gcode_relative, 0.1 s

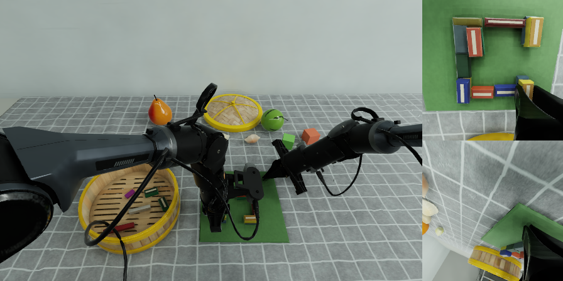R 382 -130 19, 10 60 -79, -89 -30 -34, 0. L 269 6 35, -1 -10 -99, -100 2 1, 15. Camera 4 27 507, 73 -1 -68, -1 -100 0

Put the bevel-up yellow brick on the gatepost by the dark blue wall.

T2 G91 G1 X0.0 Y0.0 Z0.0 A0.2 B0.2 C-0.1 S9.1
